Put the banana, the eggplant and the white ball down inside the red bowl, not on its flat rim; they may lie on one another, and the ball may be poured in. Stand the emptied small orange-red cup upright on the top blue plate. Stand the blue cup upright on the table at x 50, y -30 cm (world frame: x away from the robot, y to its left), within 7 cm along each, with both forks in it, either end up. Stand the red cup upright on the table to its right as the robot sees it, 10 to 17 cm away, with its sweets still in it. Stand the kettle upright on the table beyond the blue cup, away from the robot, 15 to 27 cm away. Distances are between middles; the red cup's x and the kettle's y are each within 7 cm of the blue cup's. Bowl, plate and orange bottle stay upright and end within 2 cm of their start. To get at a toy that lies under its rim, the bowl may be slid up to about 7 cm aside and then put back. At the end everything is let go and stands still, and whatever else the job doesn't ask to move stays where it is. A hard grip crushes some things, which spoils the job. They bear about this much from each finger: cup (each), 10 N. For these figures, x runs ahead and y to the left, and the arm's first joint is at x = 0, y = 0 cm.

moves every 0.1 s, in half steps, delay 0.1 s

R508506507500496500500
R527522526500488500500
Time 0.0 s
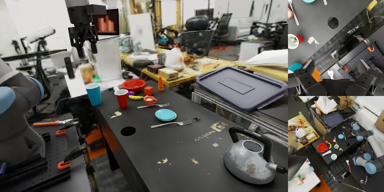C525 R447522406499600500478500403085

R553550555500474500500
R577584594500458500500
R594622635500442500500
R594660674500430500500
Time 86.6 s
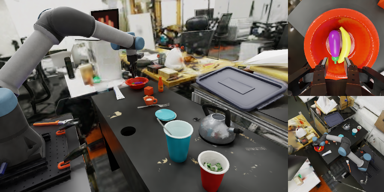C525 R475590544500600499476499403033

R501502478500500500477
R502502467502500499477
R502500460
R503500457502500499488
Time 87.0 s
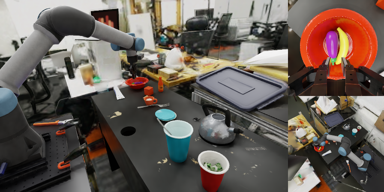C525 R475592541500600499476499403010

R505500456
R504506459
R503512461
R502516464
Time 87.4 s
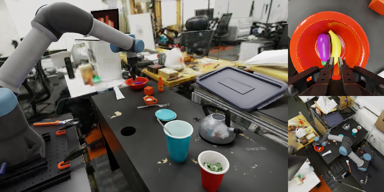C525 R475594536499600499476499403010

R502522471
R501528478
R503530485
R501520481
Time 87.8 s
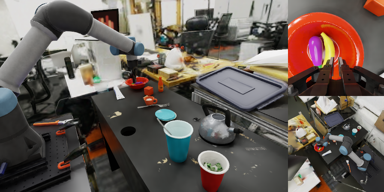C525 R475598532500600499476499403010

R495512475
R493504467
R491496464
R490488462
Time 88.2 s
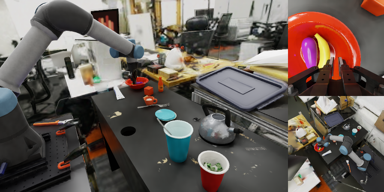C525 R474600529500600499476499403010

R490486462
R489484460
R489484460
R489484460
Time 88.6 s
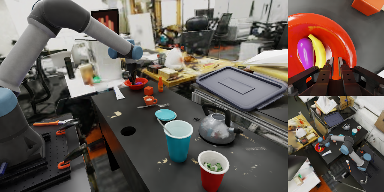C525 R473600524499600499476499403010

R489484460
R489484460
R489484460
R489484460
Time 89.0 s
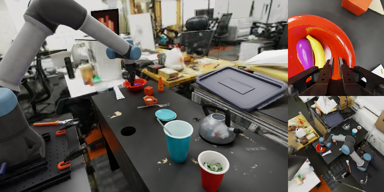C525 R471599518499600499476499403010

R488484463
R491484473
R494486482
R499468494
